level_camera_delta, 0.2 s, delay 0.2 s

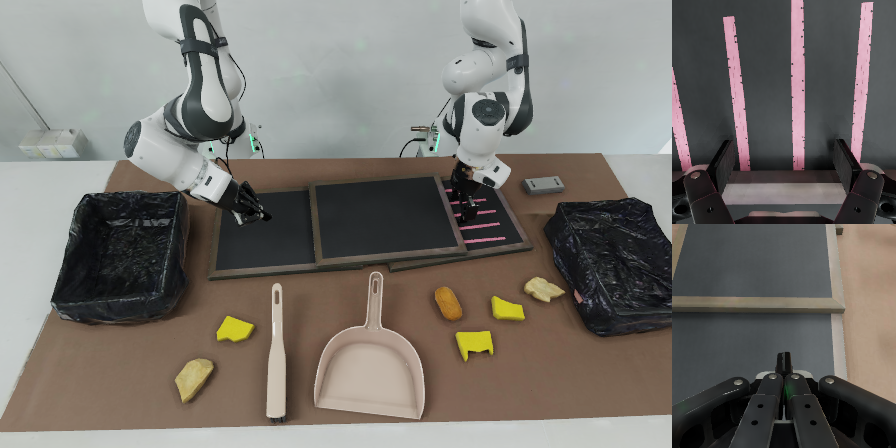R -172 752 587, 61 79 8, 12 1 -99, 0. L 352 865 700, 7 100 1, 10 0 -99, 81. Camera 889, 0 80 60, 100 0 0

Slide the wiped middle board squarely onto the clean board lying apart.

R500500500500500500499 L496497501500499501499
